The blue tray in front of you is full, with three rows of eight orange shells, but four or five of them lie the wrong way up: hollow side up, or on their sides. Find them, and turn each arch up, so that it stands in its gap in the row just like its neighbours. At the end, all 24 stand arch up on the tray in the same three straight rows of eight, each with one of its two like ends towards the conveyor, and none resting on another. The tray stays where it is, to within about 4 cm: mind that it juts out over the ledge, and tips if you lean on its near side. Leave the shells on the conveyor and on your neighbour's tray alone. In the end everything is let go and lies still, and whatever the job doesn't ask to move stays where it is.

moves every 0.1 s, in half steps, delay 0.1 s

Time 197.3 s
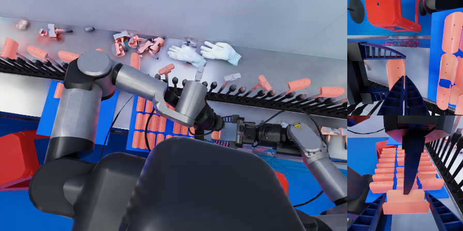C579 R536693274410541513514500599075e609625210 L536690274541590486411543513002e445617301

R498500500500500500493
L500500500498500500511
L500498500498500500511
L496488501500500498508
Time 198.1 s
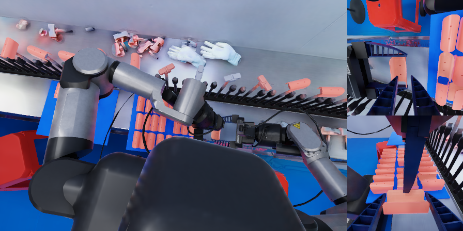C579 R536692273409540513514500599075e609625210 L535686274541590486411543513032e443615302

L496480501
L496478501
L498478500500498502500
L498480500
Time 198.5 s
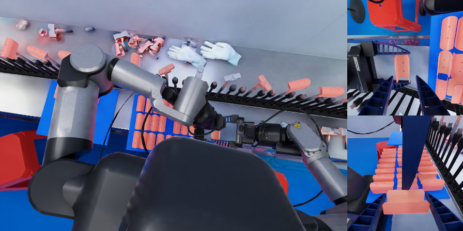C579 R536692273409541513514500599075e609625210 L535682274541590487410542513044e444612303

L498480498
L498482498500500502500
L498486500
R502500500458518505490 L496488501
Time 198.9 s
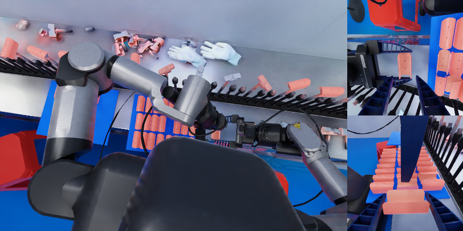C579 R536692273409541513514500599075e610625211 L535678274540591488410541512044e445610303

R502500500419536511490 L494488499
R500500500407542514490 L492490502
R500502500406542512490 L494490501
R500502498448522507490 L494494501
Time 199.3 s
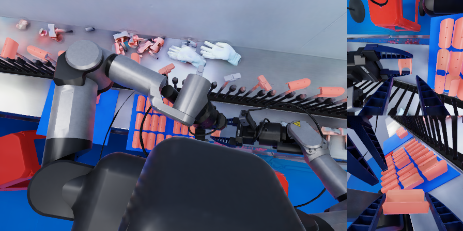C579 R536692274409540513535554576075e610623214 L534676274540591488410541513044e444609303

R500502498448522507490 L494494501
R500500498422534511504 L494492501
R500502500446524507490 L496494501
R500502500444524508493 L497494503
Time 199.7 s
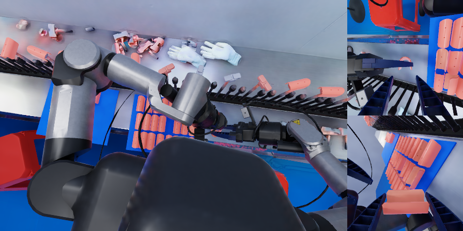C579 R536692274410541513542583536075e611621217 L533675274540591488410541513044e444608303

R500500498417538512493 L494494501
R500500498407542514493 L496498501
R500502498407540514490 L498502500
R500502498417536512490 L500506500
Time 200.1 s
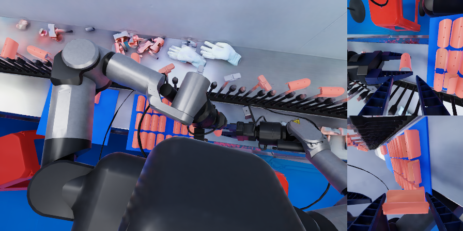C579 R536692274409540513535589471075e611619219 L533674274540591488410541513044e443607303

R500502498426532510490 L502508500
R500502498440526507490 L502508498
R500500498440526509490 L502508498
R500500498433530510490 L502510498
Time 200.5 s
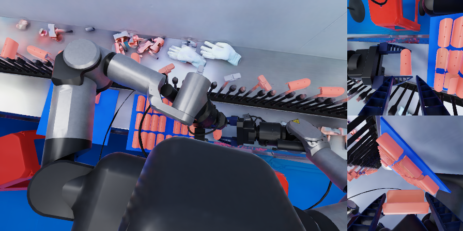C579 R536693274410541513517562424075e611617222 L534675274540591488410541513044e444608303

R499502496439526509490 L500510498
R500502498440526509504 L500510498
R500500500432530508500 L502510498
R502500498438528507490 L502508498
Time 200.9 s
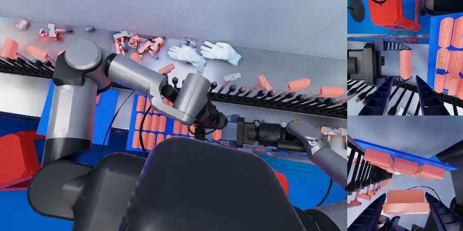C579 R536693274409540513495520402075e612616223 L534676275540591488410541512044e444609303

R500498498470514504490 L502506498
R497500497494502501490 L500504498
L498504498
L498502498
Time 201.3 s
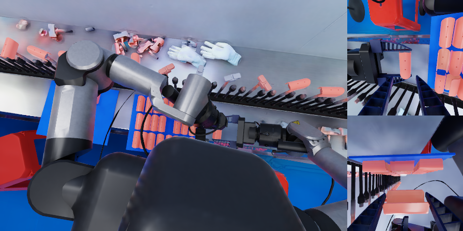C579 R536693273410541513486500401075e612614224 L534677274540591488410541512044e445609303

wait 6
L504510499
R500500500500500500504 L508518498
R500500500500500500490 L510522498
R500500500500500500493 L512522497500502500500
R500500500500500500493 L512522497
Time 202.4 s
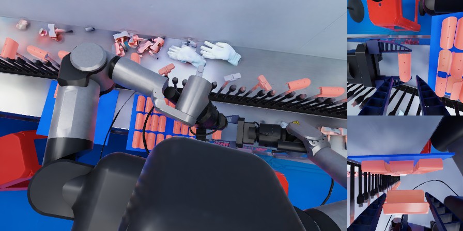C579 R536693273410541513486500401075e612614224 L536680274540591488410541512044e446611303

R500500500500500500493 L511522496
L505514497
L505512497
L508514498
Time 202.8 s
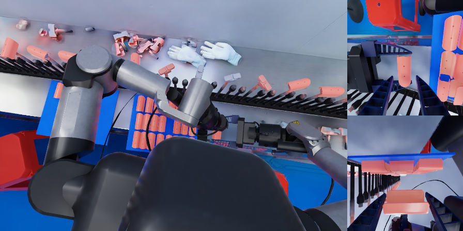C579 R536693273410541513486500401075e612614224 L537684274539591487410541513044e447613302

L508514498
L508512498
L507512496
L507514496
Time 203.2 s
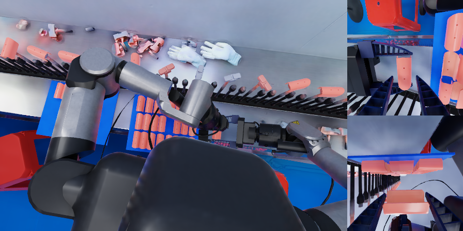C579 R536693273410541513486500401075e612614224 L538686274540591488410541513044e448615302

L507512496
L505510497
L505508497
L506508499
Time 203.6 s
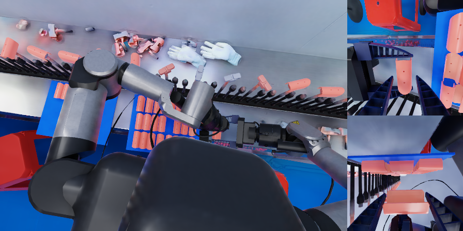C579 R536693273410541513486500401075e612614224 L539689274539591487410541513044e449616301

L506508499
L505508497500502500493
L505506497500502500493
L503502497500502500484
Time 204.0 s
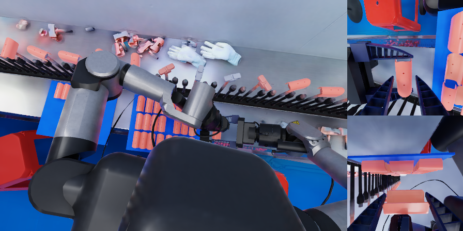C579 R536693273410541513486500401075e612614224 L540690274539591487410541513040e450617301

L502502498500502500488
L502500498500500500493
hold
hold
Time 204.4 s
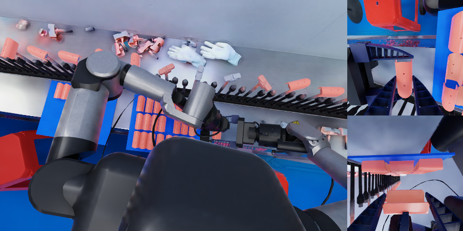C579 R536693273410541513486500401075e612614224 L540690274539591487410541514030e450617301

hold
R500500502500500500525 L500500498500500500506
R500500502500500500525
R500500500500500500517 L498498498
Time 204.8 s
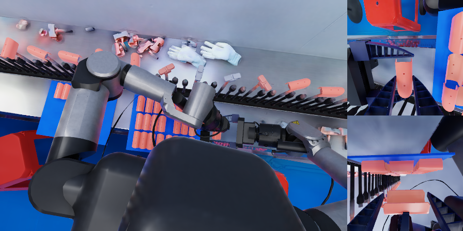C579 R536693273410541513486500401089e612614224 L540690274539591487410541514030e450617301

L496496501
L495494503
L493494506
L495492505
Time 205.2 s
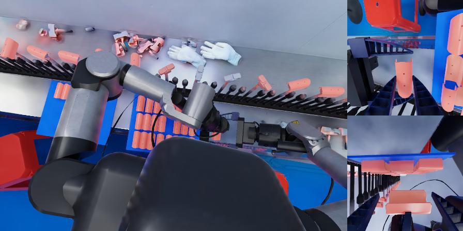C579 R536693273410541513486500401099e612614224 L539690273539591487410541514030e450617301

L495492505
L495490505
L493490506
L497494505
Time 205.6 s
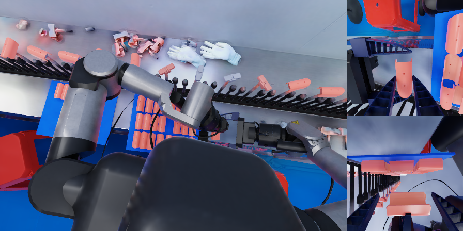C579 R536693273410541513486500401099e612614224 L538689273539591487410541514030e449616301

L499496504
L499498504
L499498504
L499498504
L499498504
L501498504
hold
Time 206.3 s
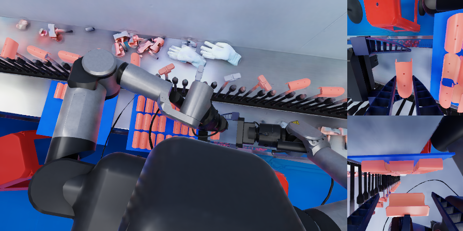C579 R536693273410541513486500401099e612614224 L538688274539591487410541514030e447615301

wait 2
L444522516503500514500e478492505
L315564544510498547500e433474510
L211582556512494573500e400460509
L248554536507494562500e415464504
L382518511502498528500e461482500
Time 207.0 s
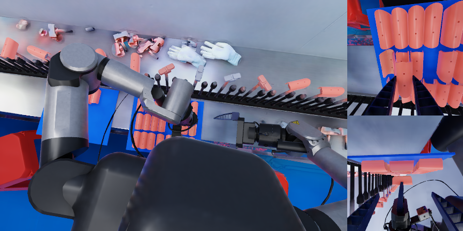C579 R536693273410541513486500401099e612614224 L500699282507600493401508512030e436611303

L475504499499500506500
hold
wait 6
L500506498
L500510498
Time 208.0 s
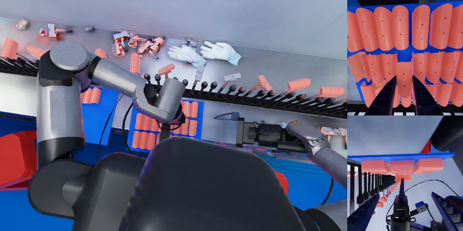C579 R536693273410541513486500401099e612614224 L491701283499600494401500512030e432609303

L500518498
L500522498e513496501
L500524498e515496503
L500520502
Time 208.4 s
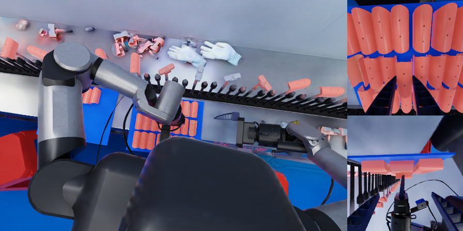C579 R536693273410541513486500401099e612614224 L491704282499600493401500512030e433610303

L500522502
L500522500
L500514500
L500508500
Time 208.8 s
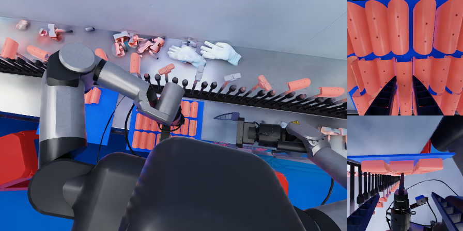C579 R536693273410541513486500401099e612614224 L491708282499600494401500512030e434611303

L500506500
L500504498500500500514
hold
hold
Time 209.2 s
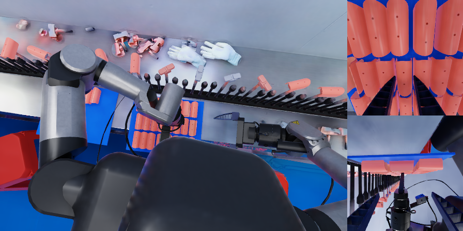C579 R536693273410541513486500401099e612614224 L491709282499600493401500512038e434612303

L502500500500500500492
L502500500500500500491
L500500500500500500494
hold
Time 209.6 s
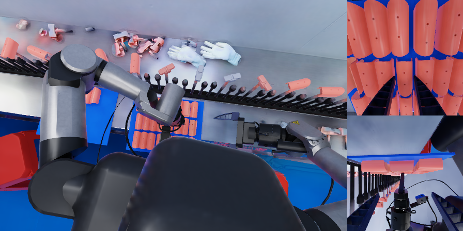C579 R536693273410541513486500401099e612614224 L491709282499600493401500512035e434612303

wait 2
L500488500
L500476500
L501468504
L501468504
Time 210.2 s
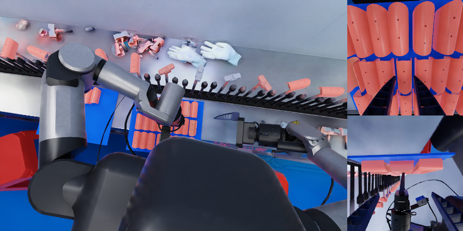C579 R536693273410541513486500401099e612614224 L491707282499600493401500512034e434610303

L503468503502500500493
L503468503502500500493e503466503
L500480502e505474503
L499492504
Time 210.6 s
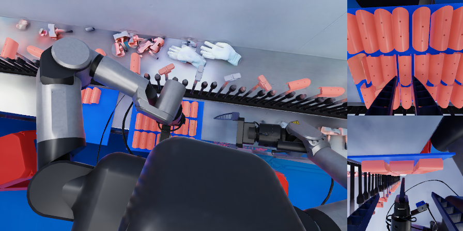C579 R536693273410541513486500401099e612614224 L491701282499600494401500512028e434606303

hold
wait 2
L522506526510500500500e521504502
L574514580534500497500e569518499
L618514612552502493500e605526494
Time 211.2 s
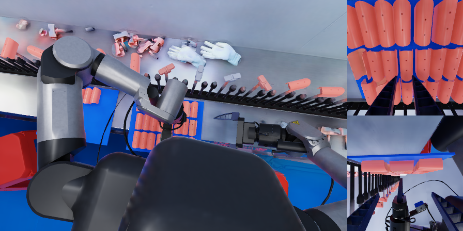C579 R536693273410541513486500401099e612614224 L494701287499600501401499511028e437605303

L606504586543502493500e590522491
L550498534520500496500e543510493
L512498508
hold
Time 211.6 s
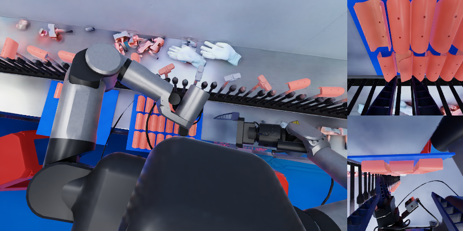C579 R536693273410541513486500401099e612614224 L510702301503597523401501511028e451609302

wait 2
L500504500
L500508500
L500518498
L501526496e516496499
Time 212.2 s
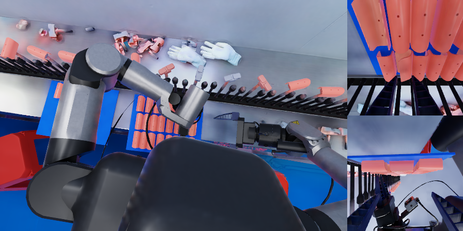C579 R536693273410541513486500401099e612614224 L510703301503597524401501511028e451609302

L499524496e518492498
L498518500
L500512498
L501508496
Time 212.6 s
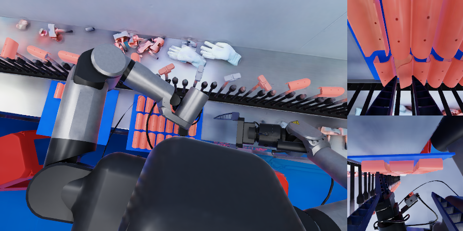C579 R536693273410541513486500401099e612614224 L510707301503597524401501511028e453608302

L500504498498502500494
L498502498498502500494
L496500499500500500490
L496498499500498500493
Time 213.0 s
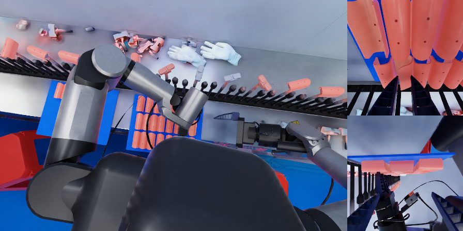C579 R536693273410541513486500401099e612614224 L510708301503597523401501512022e453609302

L496498499500500502490
L494496501500500502493
L490500500500500500492
L486504501500500500495
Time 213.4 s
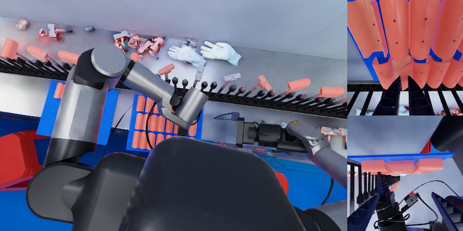C579 R536693273410541513486500401099e612614224 L509707301503597524401500512011e453608302

L488508501
L489508498
L493504497500500500495
L498502498500500500495
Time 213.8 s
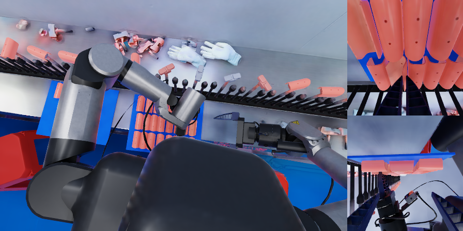C579 R536693273410541513486500401099e612614224 L507708301503597524401500512004e451609302

hold
hold
hold
L500490498498500500504
L500480498
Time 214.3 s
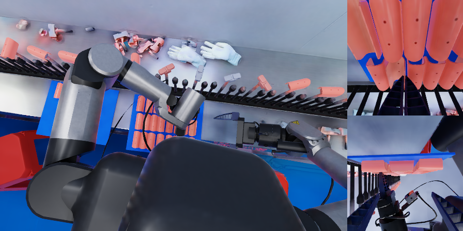C579 R536693273410541513486500401099e612614224 L507708301503597524401500512002e451608302

L500472502
L501472504
L502472502
L502472502
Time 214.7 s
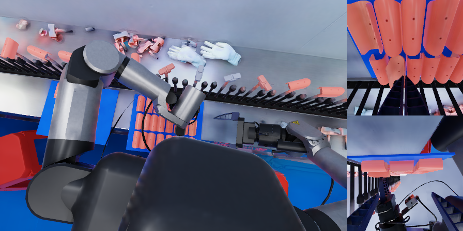C579 R536693273410541513486500401099e612614224 L507703301502597523401500512002e450605303

L502472502
L500470502e502464502
L502470502e504462501
L501472504
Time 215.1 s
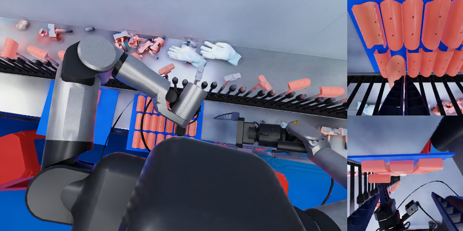C579 R536693273410541513486500401099e612614224 L507698301503597523401500512002e450601303

L500474502
L502472502
L502482502
L500492502e502484500
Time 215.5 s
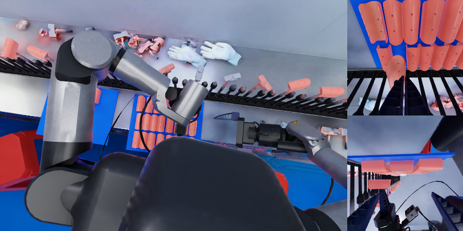C579 R536693273410541513486500401099e612614224 L507693301503597523401500512002e450597303

Le504488499
hold
hold
hold
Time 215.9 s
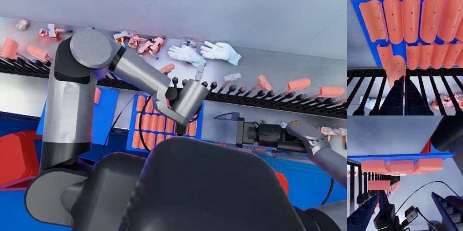C579 R536693273410541513486500401099e612614224 L507693301503597523401500512002e450596303

L503502495500500498500e498504500
L511512483501504494500e492522502
L520526467499506486500e486544503
L527534447494508481500e478564501
L539532434493510475500e473578498
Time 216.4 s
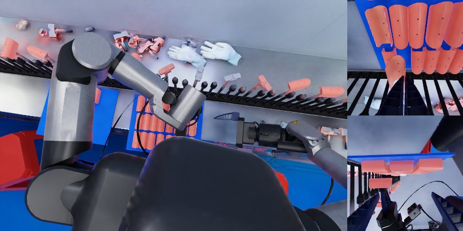C579 R536693273410541513486500401099e612614224 L510696297510597523401507515002e448601303

L546524429493506469500e469588490
L551514424492502465500e466590485
L552500426490500463500e467588479
L550488436490498465500e468580474
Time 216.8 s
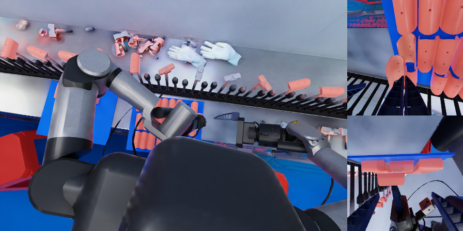C579 R536693273410541513486500401099e612614224 L520699284533593519406530517002e442618301

L540480450493494469500e472568473
L531480465495492475500e478550476
L520486477497496484500e486530485
L508494490499498494500e494512493
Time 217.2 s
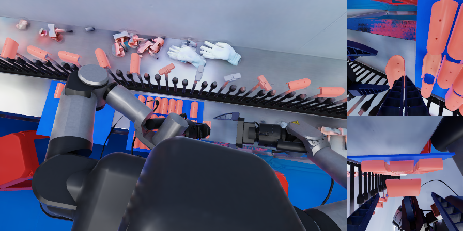C579 R536693273410541513486500401099e612614224 L527696276550585517414549513002e436629297

L503498495
L503498497
hold
hold
hold
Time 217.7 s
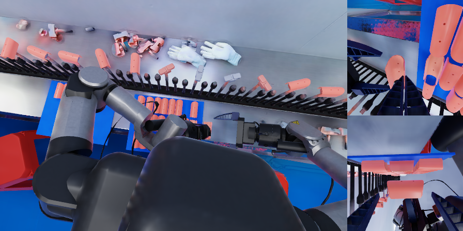C579 R536693273410541513486500401099e612614224 L528696275551584517414550512002e436631296

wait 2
L510496500498500500490
L520492498
L528488498
L528488498
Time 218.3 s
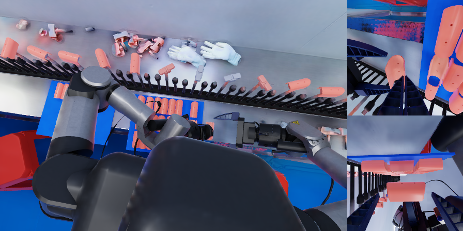C579 R536693273410541513486500401099e612614224 L530695274551584516414550511002e439630296

L516492501e527478511
R500500500500500500492 L516494501498500502499e527474511
R500500500500500500492 L520494498
R500500500500500500495 L516492499
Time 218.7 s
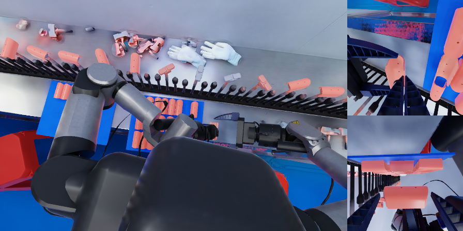C579 R536693273410541513486500401094e612614224 L534693274550585516414549511002e444628298

R500500500500500500493 L510494500
R500500500500500500494 L508496500e518480506
R500500500500500500479 L506496501e514480507
R500500500500500500481
